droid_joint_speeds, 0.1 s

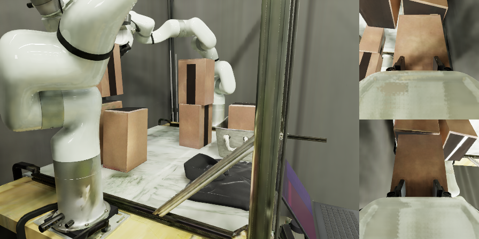R joints -32 19 -104 33 54 -53, 290 103 413, -10 67 -73, -99 -13 1, 51. L joints 68 -45 -44 -40 69 67, 263 267 411, 9 -67 -74, 99 14 -1, 52. Camera -413 853 330, 44 -88 -19, -90 -44 0

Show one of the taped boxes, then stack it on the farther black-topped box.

[0.03, 0.00, 0.07, -0.03, -0.14, 0.08, 0.44, 0.08, 0.07, -0.02, -0.02, 0.05, 0.10, 0.44]
